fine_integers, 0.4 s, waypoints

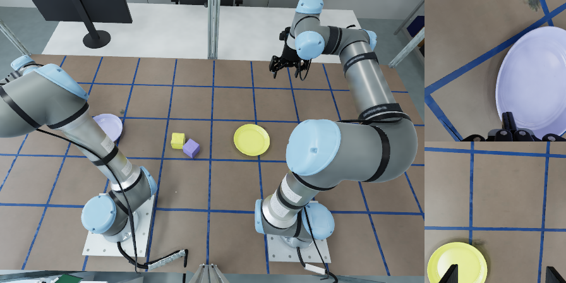R 576 -309 308, -2 -7 -100, 1 -100 7, 88. L 489 664 91, -19 -34 -92, -46 -80 39, 1. Camera -113 1 996, 47 -1 -88, 2 -100 2
57633,-30928,30821,30666,149,-306,8759,48874,66398,9094,26531,-7075,-1427,58

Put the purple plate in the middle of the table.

57634,-30929,30824,30665,149,-305,8760,49636,64727,4150,26546,-7081,-1414,4000
